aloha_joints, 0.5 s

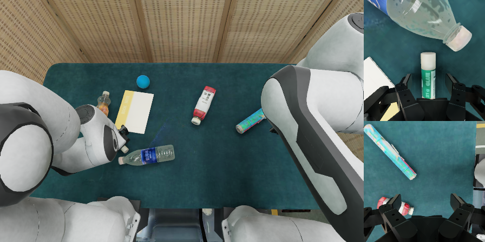R joints 0 -41 -1 -154 0 112 45, 327 -257 319, -1 2 -100, -100 4 1, 85. L joints -5 5 8 -174 -19 178 106, 286 292 25, 1 0 -100, -77 64 -1, 59. Camera 83 -9 856, 37 4 -93, 7 -100 -1
[-0.083, 0.079, 0.136, -3.029, -0.325, 3.110, 1.851, 0.69, -0.007, -0.721, -0.019, -2.680, 0.006, 1.954, 0.792, 1.00]

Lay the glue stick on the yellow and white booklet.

[-0.151, 0.068, 0.215, -3.031, -0.269, 3.093, 1.798, 0.01, -0.007, -0.721, -0.019, -2.680, 0.006, 1.954, 0.792, 1.00]
